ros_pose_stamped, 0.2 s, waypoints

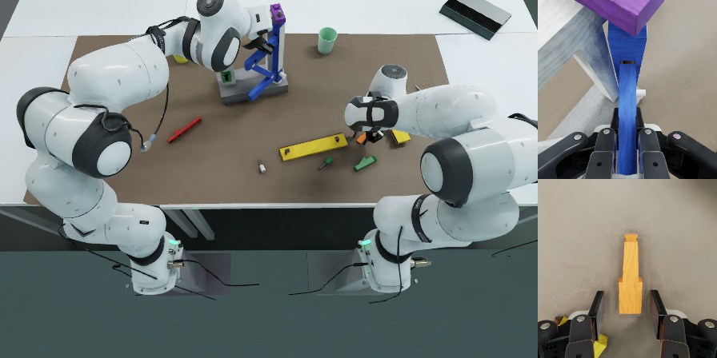R 382 -344 17, -2 0 -100, -67 -74 1, 44. L 579 10 261, 44 -36 -82, -64 -77 -1, 17. Camera -226 3 1034, 40 0 -92, -1 -100 0
right_pose: {position: {x: 0.3821, y: -0.3440, z: 0.0170}, orientation: {x: 0.933, y: -0.361, z: -0.009, w: 0.002}}
right_gripper: {position: 0.0435}
left_pose: {position: {x: 0.5794, y: 0.0097, z: 0.2613}, orientation: {x: 0.898, y: -0.325, z: 0.281, w: 0.099}}
left_gripper: {position: 0.0169}

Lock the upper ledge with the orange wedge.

right_pose: {position: {x: 0.3812, y: -0.3462, z: 0.0130}, orientation: {x: 0.932, y: -0.362, z: 0.004, w: 0.002}}
right_gripper: {position: 0.0441}
left_pose: {position: {x: 0.5786, y: 0.0099, z: 0.2580}, orientation: {x: 0.898, y: -0.322, z: 0.283, w: 0.101}}
left_gripper: {position: 0.0003}
